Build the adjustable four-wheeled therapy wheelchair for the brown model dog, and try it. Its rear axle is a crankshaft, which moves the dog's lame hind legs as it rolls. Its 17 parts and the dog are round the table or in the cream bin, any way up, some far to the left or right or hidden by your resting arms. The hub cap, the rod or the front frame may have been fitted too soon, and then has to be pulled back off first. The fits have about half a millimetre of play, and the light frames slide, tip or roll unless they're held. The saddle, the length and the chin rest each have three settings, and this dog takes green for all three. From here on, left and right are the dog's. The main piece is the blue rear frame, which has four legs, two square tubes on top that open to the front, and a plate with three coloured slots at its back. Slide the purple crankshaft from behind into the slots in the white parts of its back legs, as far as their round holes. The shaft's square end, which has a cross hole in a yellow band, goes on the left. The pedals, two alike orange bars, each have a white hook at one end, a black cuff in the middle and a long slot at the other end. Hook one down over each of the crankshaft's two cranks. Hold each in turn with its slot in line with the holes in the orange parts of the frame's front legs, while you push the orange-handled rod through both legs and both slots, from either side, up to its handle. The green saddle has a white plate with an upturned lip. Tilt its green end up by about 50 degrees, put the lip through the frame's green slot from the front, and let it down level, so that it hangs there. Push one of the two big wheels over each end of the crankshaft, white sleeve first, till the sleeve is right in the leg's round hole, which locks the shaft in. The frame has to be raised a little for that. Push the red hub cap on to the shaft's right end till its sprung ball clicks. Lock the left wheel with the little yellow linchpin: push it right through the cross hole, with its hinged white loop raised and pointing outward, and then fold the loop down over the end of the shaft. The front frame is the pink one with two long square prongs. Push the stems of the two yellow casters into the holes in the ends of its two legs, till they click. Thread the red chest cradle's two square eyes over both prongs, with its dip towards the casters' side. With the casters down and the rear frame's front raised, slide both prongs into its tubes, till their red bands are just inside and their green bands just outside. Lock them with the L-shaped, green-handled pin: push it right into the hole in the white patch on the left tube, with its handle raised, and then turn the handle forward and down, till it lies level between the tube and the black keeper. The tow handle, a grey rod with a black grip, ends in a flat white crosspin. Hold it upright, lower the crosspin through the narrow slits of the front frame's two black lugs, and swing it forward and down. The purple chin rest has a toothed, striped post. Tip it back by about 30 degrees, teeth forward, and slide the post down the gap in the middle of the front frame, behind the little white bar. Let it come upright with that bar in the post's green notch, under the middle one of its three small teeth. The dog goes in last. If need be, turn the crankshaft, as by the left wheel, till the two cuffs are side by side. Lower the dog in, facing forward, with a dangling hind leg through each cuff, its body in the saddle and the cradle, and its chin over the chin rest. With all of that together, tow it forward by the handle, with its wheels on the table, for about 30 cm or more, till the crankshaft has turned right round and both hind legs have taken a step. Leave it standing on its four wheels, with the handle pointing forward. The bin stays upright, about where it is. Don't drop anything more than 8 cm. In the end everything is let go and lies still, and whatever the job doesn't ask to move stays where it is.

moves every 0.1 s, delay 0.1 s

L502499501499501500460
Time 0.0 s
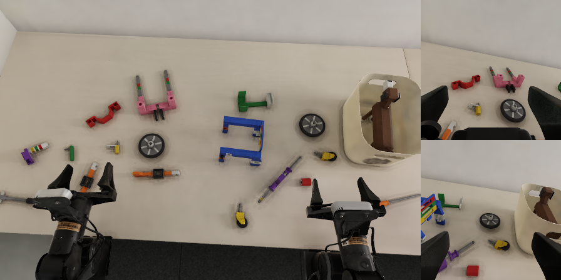C568 R576678297504530595599489500095 L429675303506523597598479499095

L504497501498502499460
L509494502496505499460
L513491504495507498465
L516489505493508497477
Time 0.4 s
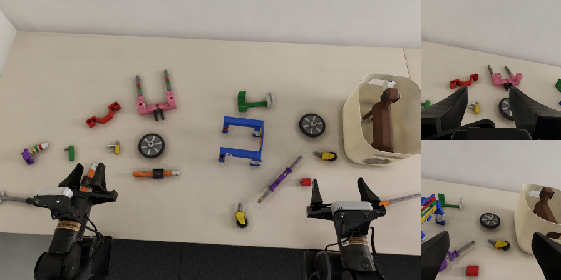C568 R576678297504530595599489500095 L431674303510526596598479496034

L517489506492508497492
L521487508491510497500
L525487509489512496500
L535486513486515496500
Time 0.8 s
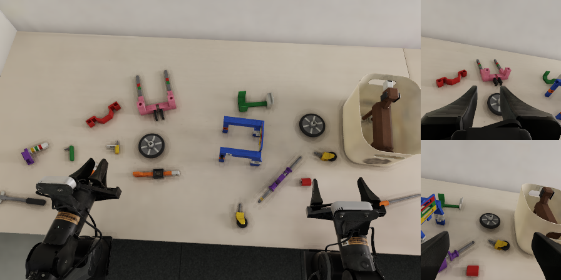C568 R576678297504530595599489500095 L437670305521535591596477487026

L543485516483517497500
L555488520481520498500
L564491521479522499500
L570499519479522500500
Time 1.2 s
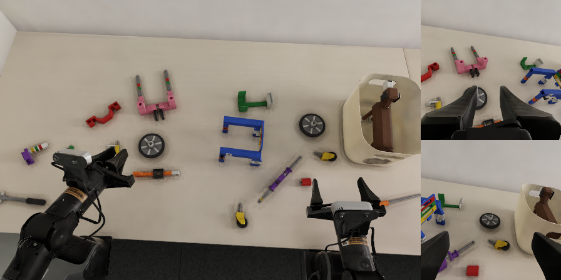C568 R576678297504530595599489500095 L452665310540552576591470472026

L573504516480521501500
L573511511481520502500
L573515507482519503500
L572521501483518504500
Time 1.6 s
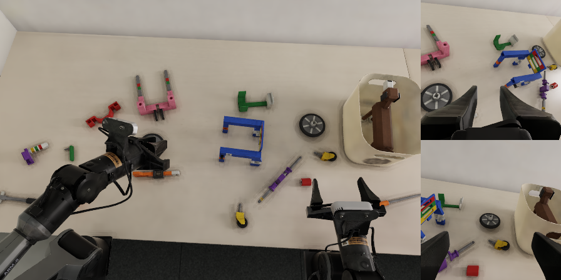C568 R576678297504530595599489500095 L475667315553568551584465459026

L571526496484517504500
L569529490485516505500
L567532486486515505500
L563535481487515506500
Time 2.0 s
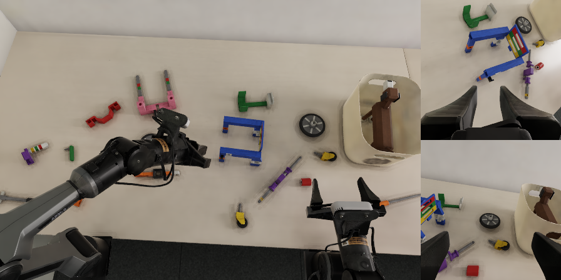C568 R576678297504530595599489500095 L498676313556578528578463449026

L561537478487514506500
L557540473487513506500
L555542470488513506500
L550543466489512506500
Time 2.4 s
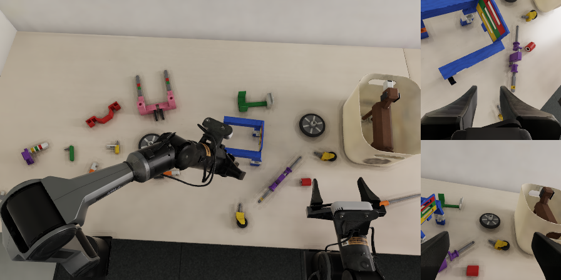C568 R576678297504530595599489500095 L516689305552585508572461443026

L546544464490512507500
L537539467491510506500
L530535471492508505500
L521527481495505503500
